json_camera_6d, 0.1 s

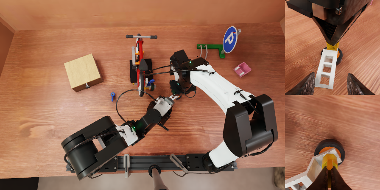R 173 -14 760, 3 30 95, 98 -20 3, 5. L 120 37 740, 65 -50 56, 72 65 -26, 39. Camera 786, -2 -32 -95
{"right": {"position": [0.173, -0.014, 0.760], "rotation": [-0.199, -0.934, 0.297, 0.979, -0.199, 0.032], "gripper": 0.005}, "left": {"position": [0.120, 0.037, 0.740], "rotation": [0.236, -0.574, -0.785, 0.720, 0.645, -0.256], "gripper": 0.039}}

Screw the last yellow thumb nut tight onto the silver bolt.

{"right": {"position": [0.174, -0.016, 0.761], "rotation": [-0.251, -0.922, 0.294, 0.968, -0.248, 0.049], "gripper": 0.000}, "left": {"position": [0.097, 0.057, 0.727], "rotation": [0.267, -0.571, -0.776, 0.714, 0.658, -0.238], "gripper": 0.040}}
